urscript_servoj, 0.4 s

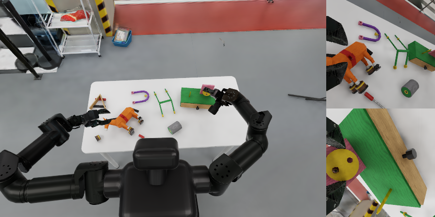R joints -80 -55 101 -62 42 -24 7, 651 -360 123, 64 27 -72, 28 78 55, 61. L joints -35 99 -52 -121 38 1 -30, 423 294 230, 45 -57 -69, -89 -26 -37, 33. Camera -96 -15 1280, 47 -2 -88, -3 -100 0
servoj([-1.4002, -0.9663, 1.7693, -1.0798, 0.7292, -0.4143, 0.1188]) # right
rq_move(90) # right
servoj([-0.6038, 1.7318, -0.9123, -2.1040, 0.6700, 0.0225, -0.5195]) # left
rq_move(166) # left

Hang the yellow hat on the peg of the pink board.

servoj([-1.4019, -0.9642, 1.7711, -1.0716, 0.7317, -0.4250, 0.1102]) # right
rq_move(40) # right
rq_move(164) # left
